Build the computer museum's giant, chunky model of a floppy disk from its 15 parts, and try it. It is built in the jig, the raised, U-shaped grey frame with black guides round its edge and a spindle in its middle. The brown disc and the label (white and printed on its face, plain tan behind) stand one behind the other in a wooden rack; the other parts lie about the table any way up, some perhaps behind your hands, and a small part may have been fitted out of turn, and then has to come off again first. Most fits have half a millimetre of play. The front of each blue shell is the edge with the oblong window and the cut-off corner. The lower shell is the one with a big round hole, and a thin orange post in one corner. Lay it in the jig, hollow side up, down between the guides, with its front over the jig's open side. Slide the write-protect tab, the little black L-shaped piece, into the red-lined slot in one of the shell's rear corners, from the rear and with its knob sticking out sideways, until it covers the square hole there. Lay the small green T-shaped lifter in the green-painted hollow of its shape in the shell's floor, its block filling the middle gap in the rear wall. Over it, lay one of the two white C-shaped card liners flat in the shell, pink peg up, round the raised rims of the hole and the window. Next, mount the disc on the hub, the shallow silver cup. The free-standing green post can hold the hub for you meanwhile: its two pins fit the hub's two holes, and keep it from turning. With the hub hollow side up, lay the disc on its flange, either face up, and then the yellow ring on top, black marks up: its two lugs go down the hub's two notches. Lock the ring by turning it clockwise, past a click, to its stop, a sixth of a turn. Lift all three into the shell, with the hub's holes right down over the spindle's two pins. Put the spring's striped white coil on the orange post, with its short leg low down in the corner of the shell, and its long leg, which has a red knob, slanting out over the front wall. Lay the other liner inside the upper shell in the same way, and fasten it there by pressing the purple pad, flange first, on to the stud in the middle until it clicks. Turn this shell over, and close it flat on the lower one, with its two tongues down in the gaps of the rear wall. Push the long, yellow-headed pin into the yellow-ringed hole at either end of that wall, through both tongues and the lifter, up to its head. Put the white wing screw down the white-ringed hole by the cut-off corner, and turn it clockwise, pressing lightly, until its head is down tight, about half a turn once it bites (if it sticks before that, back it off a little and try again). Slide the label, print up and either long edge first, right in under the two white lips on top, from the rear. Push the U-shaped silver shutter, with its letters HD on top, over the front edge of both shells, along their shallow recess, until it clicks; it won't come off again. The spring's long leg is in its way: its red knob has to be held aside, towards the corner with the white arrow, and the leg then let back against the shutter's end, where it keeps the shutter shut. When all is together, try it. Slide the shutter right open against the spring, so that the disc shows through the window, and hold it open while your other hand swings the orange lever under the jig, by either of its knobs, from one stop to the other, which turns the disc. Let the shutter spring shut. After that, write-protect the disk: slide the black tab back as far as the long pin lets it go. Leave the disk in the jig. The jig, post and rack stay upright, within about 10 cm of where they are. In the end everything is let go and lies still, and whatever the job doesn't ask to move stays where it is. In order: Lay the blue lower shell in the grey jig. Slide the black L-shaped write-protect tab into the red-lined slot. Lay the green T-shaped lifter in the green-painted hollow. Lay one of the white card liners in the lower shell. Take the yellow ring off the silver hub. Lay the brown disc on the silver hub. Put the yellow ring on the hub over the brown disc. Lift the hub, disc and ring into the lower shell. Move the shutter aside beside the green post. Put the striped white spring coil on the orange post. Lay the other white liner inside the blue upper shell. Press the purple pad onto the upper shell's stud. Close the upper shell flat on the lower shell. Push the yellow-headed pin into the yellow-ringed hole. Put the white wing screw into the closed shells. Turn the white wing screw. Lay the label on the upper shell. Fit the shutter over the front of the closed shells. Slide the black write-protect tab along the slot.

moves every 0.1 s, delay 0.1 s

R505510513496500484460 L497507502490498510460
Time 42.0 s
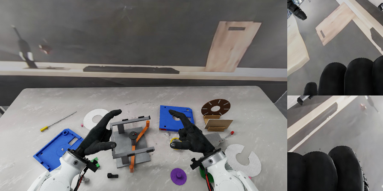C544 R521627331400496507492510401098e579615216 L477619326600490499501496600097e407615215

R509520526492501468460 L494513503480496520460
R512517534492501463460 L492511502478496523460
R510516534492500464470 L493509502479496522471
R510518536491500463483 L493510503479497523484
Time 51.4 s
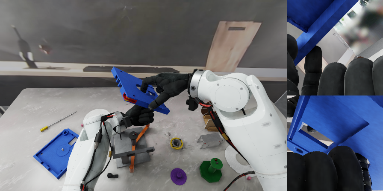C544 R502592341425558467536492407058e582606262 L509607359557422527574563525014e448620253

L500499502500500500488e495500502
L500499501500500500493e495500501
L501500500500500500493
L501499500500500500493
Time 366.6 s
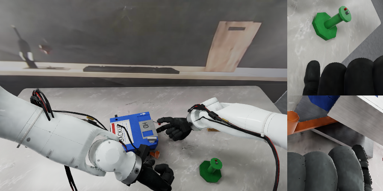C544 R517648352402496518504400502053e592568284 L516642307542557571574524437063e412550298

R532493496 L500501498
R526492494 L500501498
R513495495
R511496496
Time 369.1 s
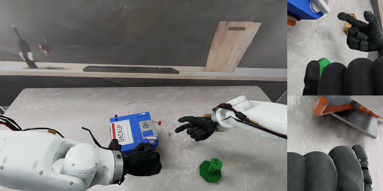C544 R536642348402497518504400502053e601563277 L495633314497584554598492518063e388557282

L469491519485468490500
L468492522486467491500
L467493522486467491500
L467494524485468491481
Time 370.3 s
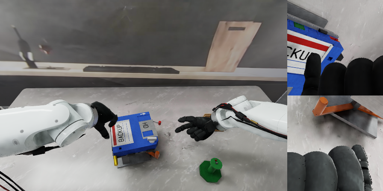C544 R536642348402497518504400502053e601563277 L458632340516596477498523597045e380563272

L474504529484469488500
L477506528483470487500
L478507527482470485500
L481508526483470484500e510516507
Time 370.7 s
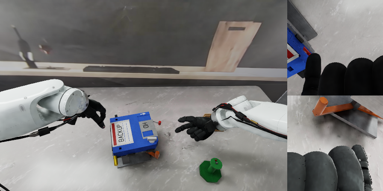C544 R536642348402497518504400502053e601563277 L450634350546582467467551580045e383566275

L482510525483471484500
L488512522482472482500
L489513522482472482500
L494514519483473480500
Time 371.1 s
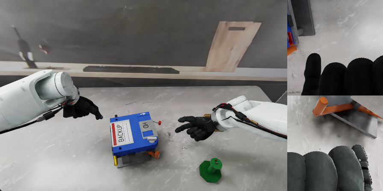C544 R536642348402497518504400502053e601563277 L446638358577558473458577547045e388572278

L497515517484473479500
L501517515484473478500
L506518514485474477500
L512519510486475476500
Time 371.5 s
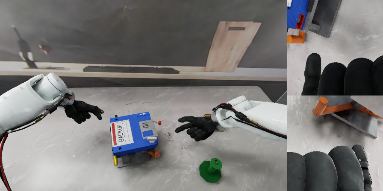C544 R536642348402497518504400502053e601563277 L448644365597526496475596515045e394581279

L515520507487476476500
L519514503492486486500
L521507500497495496500
L515498501
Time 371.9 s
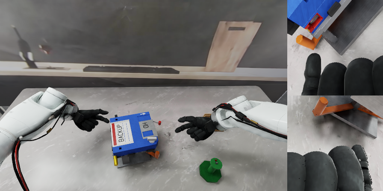C544 R536642348402497518504400502053e601563277 L455649366599506515494600500045e398589278

L506498500
hold
hold
L506499500
L512499499
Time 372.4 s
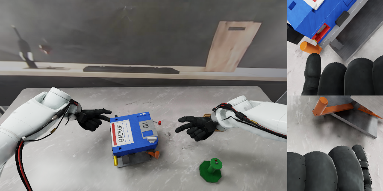C544 R536642348402497518504400502053e601563277 L457649366599506515494600500045e399590278

L512499499
L511499499
L509500500
L511499499
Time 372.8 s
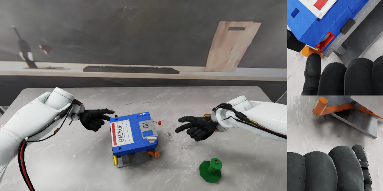C544 R536642348402497518504400502053e601563277 L461649366599506515494600500045e400591278

L508500500
L505499502500500499490
L502500505500500499490e502493507
L501499507500500500487e502491508
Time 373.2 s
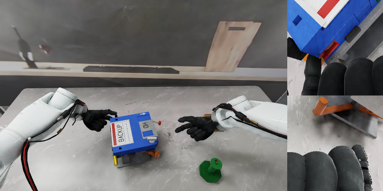C544 R536642348402497518504400502053e601563277 L464649367599504515496600499035e402591279

L499501507500501502491
L501500504500500501480
L501499502500500500484
L501499500500500499488
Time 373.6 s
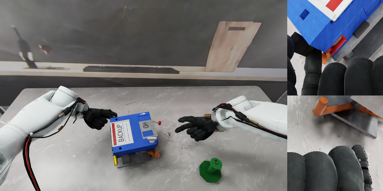C544 R536642348402497518504400502053e601563277 L463649368599506515494600499022e402589281

L501499500501500499488
L501499500501500500488
hold
hold
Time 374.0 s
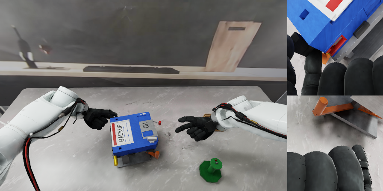C544 R536642348402497518504400502053e601563277 L464649368599505515495600500022e402589281

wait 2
L498500500500503500490
L495500500500505500490
L493501500499504500490
L492501499
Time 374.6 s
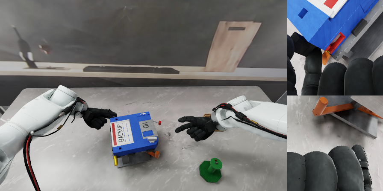C544 R536642348402497518504400502053e601563277 L462649368599505510495600500022e403588283

L493501499500502501490
L492501499
L492501499500502500490
L491501499500502500490
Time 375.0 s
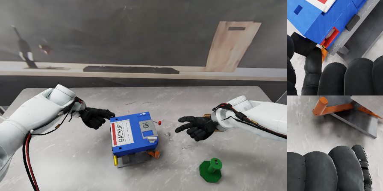C544 R536642348402497518504400502053e601563277 L460649367600504507496600500022e403586283

L494501500
L497500500
L498500501
L498501501
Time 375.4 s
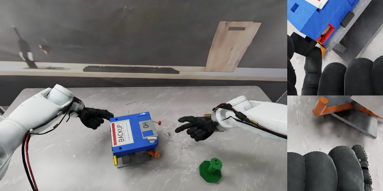C544 R536642348402497518504400502053e601563277 L459649367600504506496600500022e403586284

L498501501
L498501500
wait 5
L498501500500503501490
L498501499500506501490
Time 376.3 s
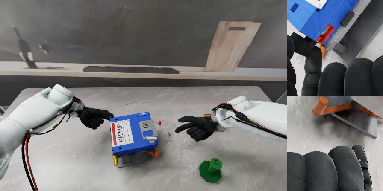C544 R536642348402497518504400502053e601563277 L459649367600505505495600500022e404585284

L499501500500504500490
hold
hold
hold
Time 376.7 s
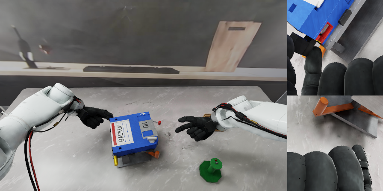C544 R536642348402497518504400502053e601563277 L459649367600505501495600501022e405584286

hold
L499501500500500501514
L499501500500500501506
hold
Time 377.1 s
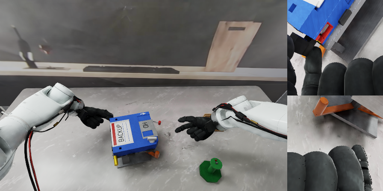C544 R536642348402497518504400502053e601563277 L458649367600506502494600501026e405584286

L503499500
L503499500
L503499499
L501500499
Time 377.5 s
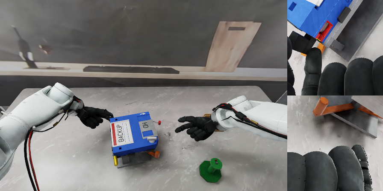C544 R536642348402497518504400502053e601563277 L458649367600506501494600501026e405584286

L500500497500500499520
L498501494500500500520
L497500494500500500511
L498499495
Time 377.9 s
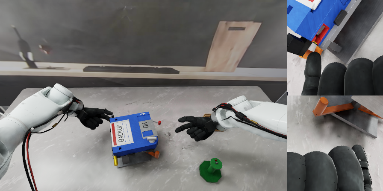C544 R536642348402497518504400502053e601563277 L458649365600506501494600501041e403585285

L490499497
L481500498
L473498495
L472496492
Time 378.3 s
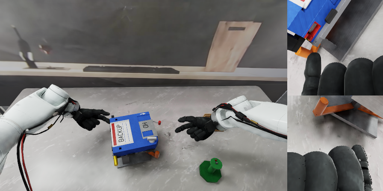C544 R536642348402497518504400502053e601563277 L453649364600505501495600501042e401584283

L476495491
L483496492
L487496493
L489497494
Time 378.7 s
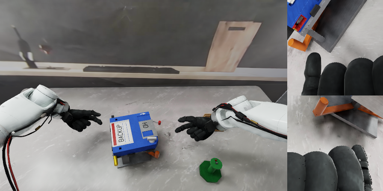C544 R536642348402497518504400502053e601563277 L444647361600505501495600501042e395583280

L492498495
L493498496
L494498496
L493498497
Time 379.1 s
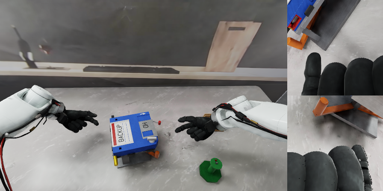C544 R536642348402497518504400502053e601563277 L440646360600506501494600501042e393582278

L494498496
L495498497
L498499498
hold
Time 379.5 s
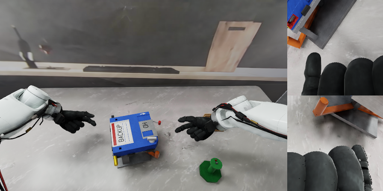C544 R536642348402497518504400502053e601563277 L439646359600506501494600501042e392581277

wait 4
L512502505500498500500
L524505511500497500500
L533506512500497499500
L532506512500496499500
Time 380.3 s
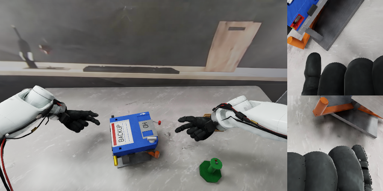C544 R536642348402497518504400502053e601563277 L446647362600505505495600501042e394583278

L519504507
L517502505
L516503507500498501500
L517502506
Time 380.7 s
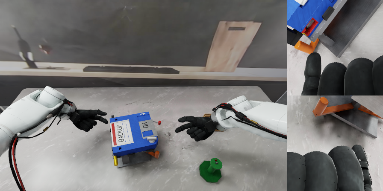C544 R536642348402497518504400502053e601563277 L453649365600505508495600500042e398585280

L515500503
L513500501
L512500500
L509501500
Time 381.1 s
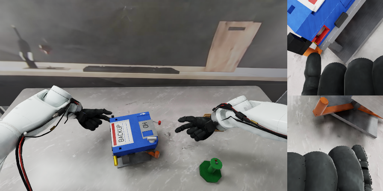C544 R536642348402497518504400502053e601563277 L458649366599505509495600500042e400586281

L505501502500500500489
L503500504500500500489
L501500505500500500489
L501500505500500500494
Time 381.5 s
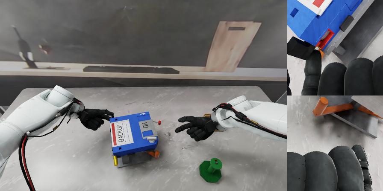C544 R536642348402497518504400502053e601563277 L460649367600505509495600500029e401587282

L501501503500500500489
L501500502500500500492
hold
hold
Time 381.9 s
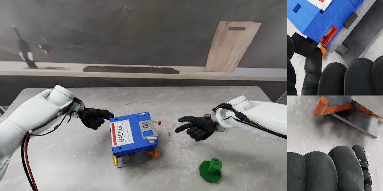C544 R536642348402497518504400502053e601563277 L460649367599505509495600500022e403586283

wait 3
L500500500500502500500
L499500500500503500500
L499500500500503501500
L498500500500504501500
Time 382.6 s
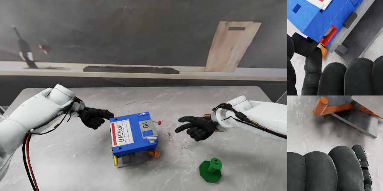C544 R536642348402497518504400502053e601563277 L460649367600505506495600500022e404586284

L497500500500504500500
L497501500
L497501500
L498500500
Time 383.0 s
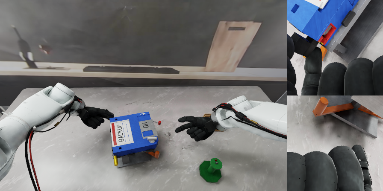C544 R536642348402497518504400502053e601563277 L460649367600505502495600500022e405585286

L498500500
L498500500
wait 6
L498500500500500500507
L498500499500500500507
L497500498500500500512
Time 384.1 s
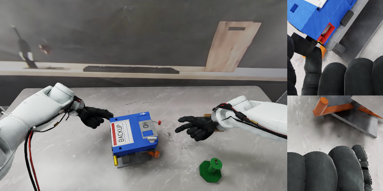C544 R536642348402497518504400502053e601563277 L459649367600505502495600500023e405584286

L497500497500500500510
L499501495500501500515
L499501495500501500512
L493501494500500499506
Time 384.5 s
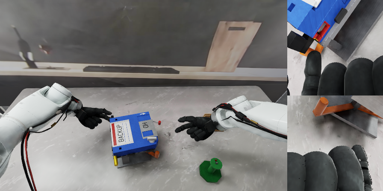C544 R536642348402497518504400502053e601563277 L457649366600506502494600501040e402584284

L486501493
L479498490
L479496490
L483496491
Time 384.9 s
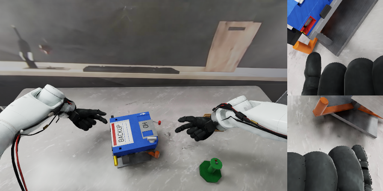C544 R536642348402497518504400502053e601563277 L448648363600505503495600501041e398583281

L488496492
L491496493
L493497494
L495498495
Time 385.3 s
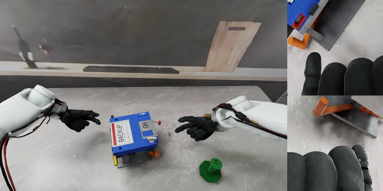C544 R536642348402497518504400502053e601563277 L442647361600506503494600501041e394582279

L496498496
L497498496
L497498496
L497498496
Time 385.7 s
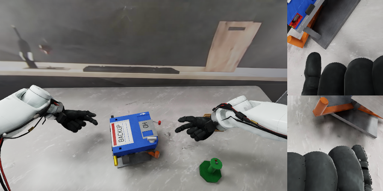C544 R536642348402497518504400502053e601563277 L440646360600505503494600501041e392582278

L498499497
L501500498
L503500498
L503501498
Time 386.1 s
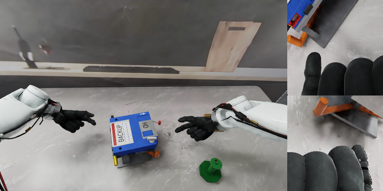C544 R536642348402497518504400502053e601563277 L438645360600505503495600501041e391581277

L503501499
L503500499
L503500500
L502500500
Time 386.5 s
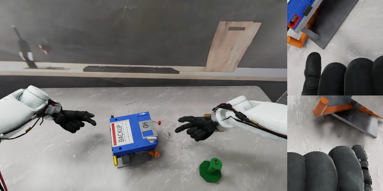C544 R536642348402497518504400502053e601563277 L439645359600505502495600501041e391581277

hold
hold
hold
hold
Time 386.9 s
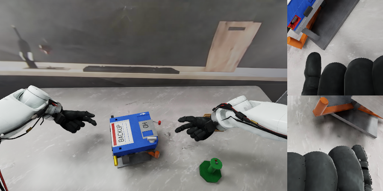C544 R536642348402497518504400502053e601563277 L439645359600505502495600501041e392581277

hold
hold
hold
hold
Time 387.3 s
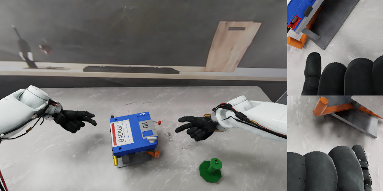C544 R536642348402497518504400502053e601563277 L439645359600505502495600501041e392581277

hold
hold
hold
hold
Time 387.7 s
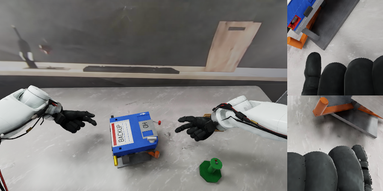C544 R536642348402497518504400502053e601563277 L439645359600505502495600500041e392581277

done
